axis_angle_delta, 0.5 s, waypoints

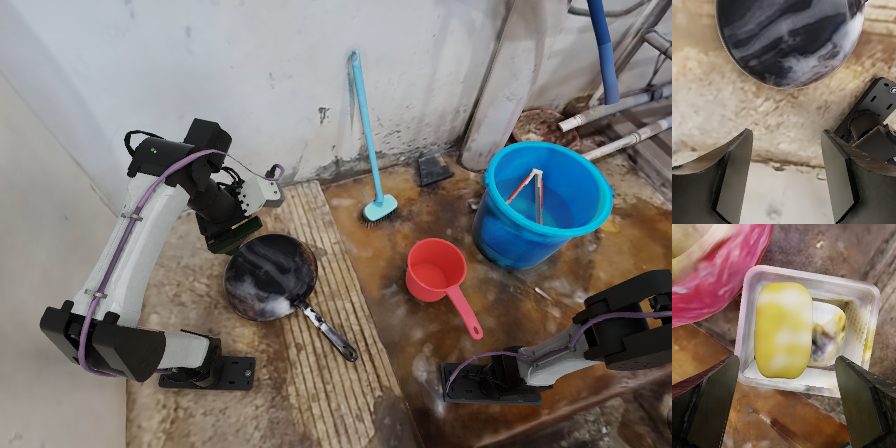R -61 -703 302, -43 -59 -68, -81 59 0, 78. L 206 251 254, 16 -28 -95, -91 -42 -4, 57. Camera -165 46 877, 55 0 -84, 3 -100 2

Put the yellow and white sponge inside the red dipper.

right position: 0.0 0.0 -2.8; rotation: 0.70 -0.70 -0.16 7.4; gripper: 8.5
left position: 0.0 0.0 0.0; rotation: 0.11 0.94 0.31 0.1; gripper: 5.7
